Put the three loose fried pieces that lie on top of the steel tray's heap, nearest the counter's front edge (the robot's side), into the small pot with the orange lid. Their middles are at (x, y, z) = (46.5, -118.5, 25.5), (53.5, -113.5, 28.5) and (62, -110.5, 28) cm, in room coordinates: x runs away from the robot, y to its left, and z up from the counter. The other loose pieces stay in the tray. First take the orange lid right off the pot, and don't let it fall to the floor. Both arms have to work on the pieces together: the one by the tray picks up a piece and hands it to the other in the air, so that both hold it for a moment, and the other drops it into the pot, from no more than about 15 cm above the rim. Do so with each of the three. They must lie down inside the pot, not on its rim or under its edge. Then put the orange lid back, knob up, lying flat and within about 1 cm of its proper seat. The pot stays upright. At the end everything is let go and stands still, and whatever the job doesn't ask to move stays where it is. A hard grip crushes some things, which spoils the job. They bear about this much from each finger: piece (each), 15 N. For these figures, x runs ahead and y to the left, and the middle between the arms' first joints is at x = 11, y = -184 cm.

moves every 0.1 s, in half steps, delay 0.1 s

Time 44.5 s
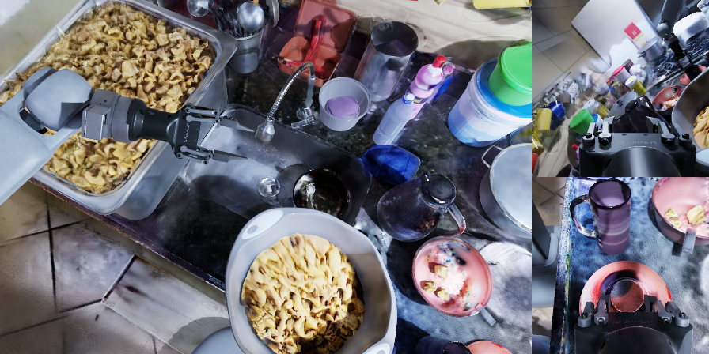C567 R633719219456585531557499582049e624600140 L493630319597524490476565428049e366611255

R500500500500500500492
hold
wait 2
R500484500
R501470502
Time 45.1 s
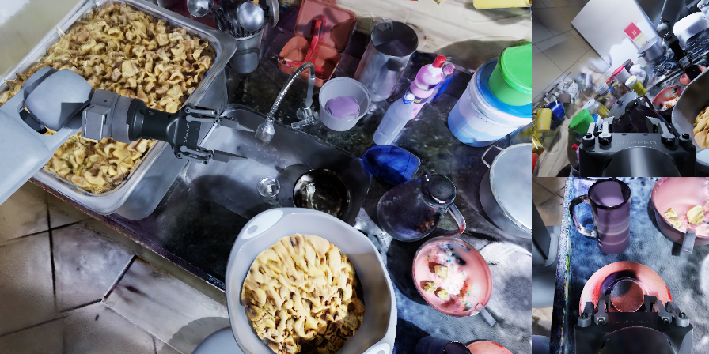C567 R633718218456585530556500583049e624601138 L493630319597524490476565428049e366611255

R502446508
R502430508
R504408522
R507396534
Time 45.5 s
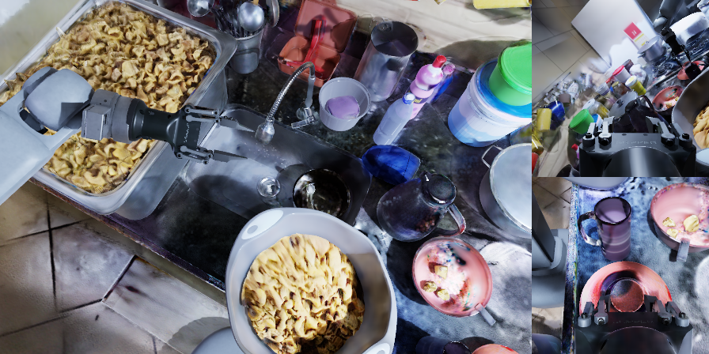C567 R633706218456585529557501582049e622600134 L493630319597524490476565428049e366611255

R513410571
R518430595
R505464606
R490488611
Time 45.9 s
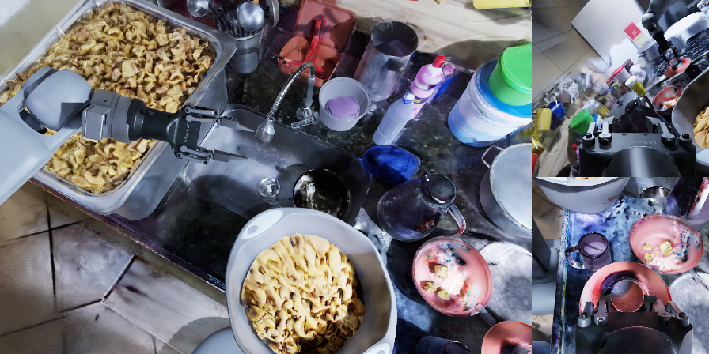C567 R635691236456584532557498582049e624594143 L493630319597524490476565428049e366611255

R460502604
R445502600
R430504596
R425506594
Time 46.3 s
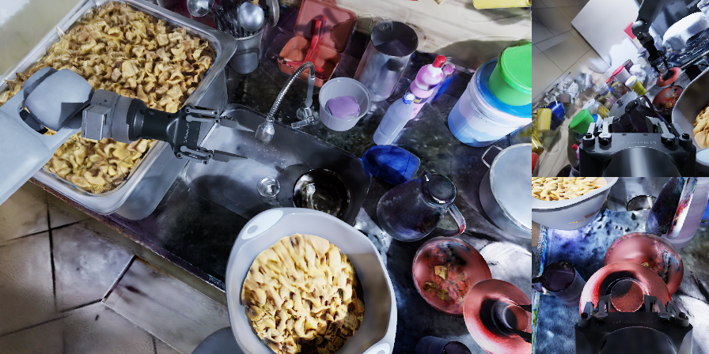C567 R626691257457585531557499582049e626588161 L493630319597524490476565428049e366611255

R431516589
R442526584
R461536564
R478542548
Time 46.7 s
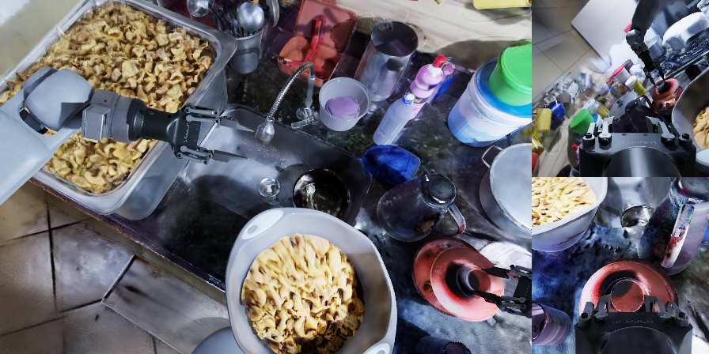C567 R614696274456585531556499583049e626588175 L493630319597524490476565428049e366611255

R492538526e502526532
R495528513e503524516
R501514506
R501504502
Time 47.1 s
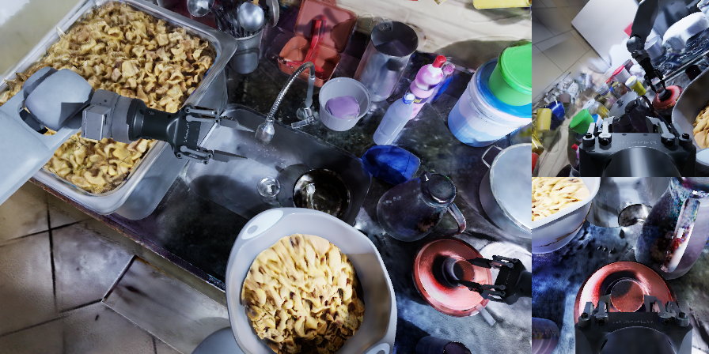C567 R613702277456585530557500582049e625591181 L493630319597524490476565428049e366611255

hold
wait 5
R504504498
R508508494
R506508495499500498522
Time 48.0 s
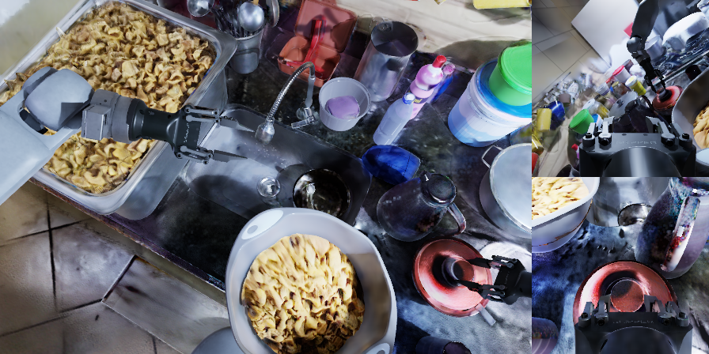C567 R613702277456585531556499583049e626592181 L493630319597524490476565428049e366611255

R505506496497500499522
R501504497498500501516
R501504497
R500504496
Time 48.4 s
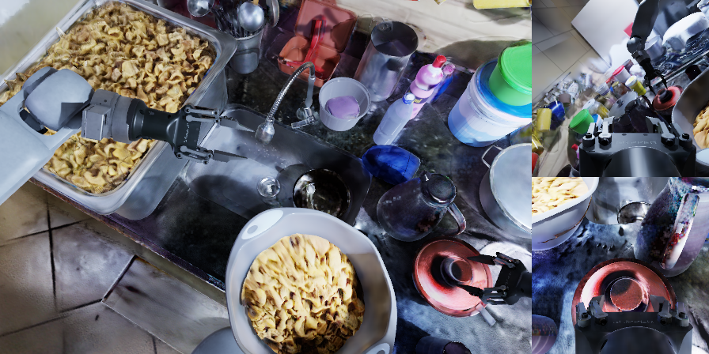C567 R614702277457585530556499583070e626592181 L493630319597524490476565428049e366611255

R498504496
R499502498
R505486496
R509468491
R516444492
R518432492
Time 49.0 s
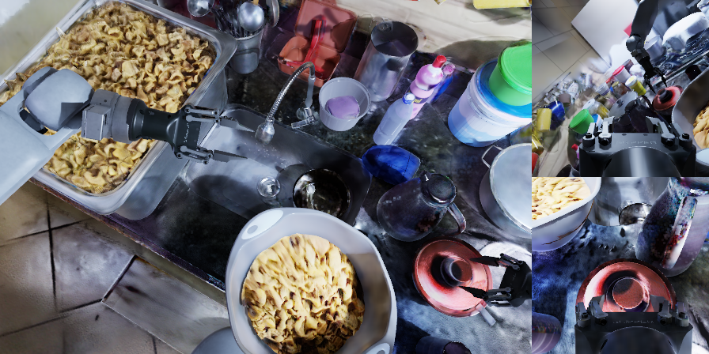C567 R615697275456585530556500583070e626590179 L493630319597524490476565428049e366611255

R517442494
R515456495
R507478497
R504492500
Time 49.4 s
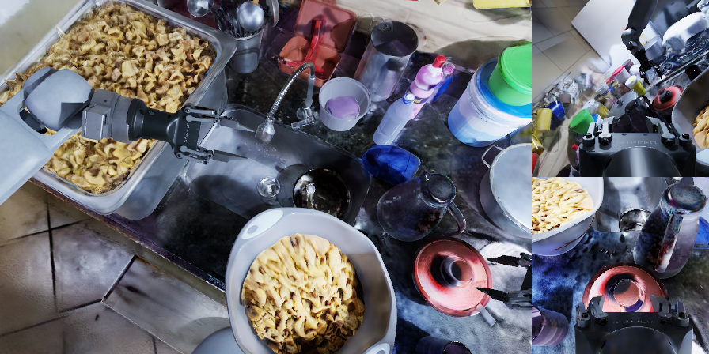C567 R617688274456585530556500583070e625587175 L493630319597524490476565428049e366611255

hold
hold
hold
hold
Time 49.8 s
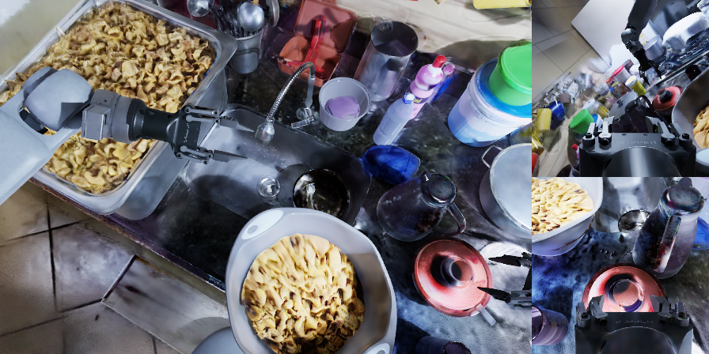C567 R617688274456585530556500583070e625587175 L493630319597524490476565428049e366611255

hold
hold
hold
hold
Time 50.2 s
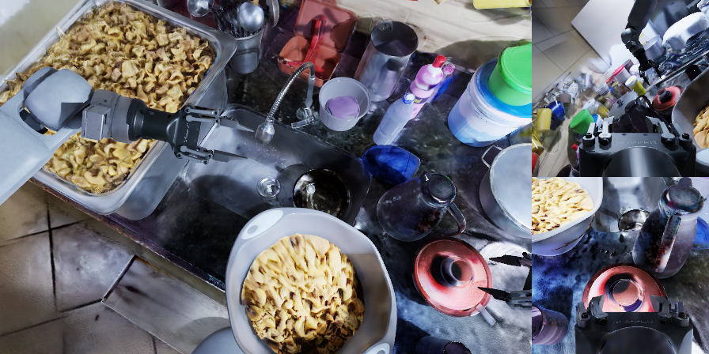C567 R618688274456585530556499583070e625587175 L493630319597524490476565428049e366611255

hold
hold
hold
hold
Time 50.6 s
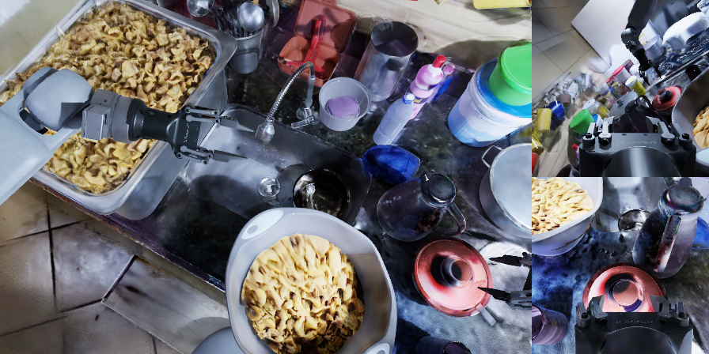C567 R618688274456585530556499583070e625587175 L493630319597524490476565428049e366611255

done
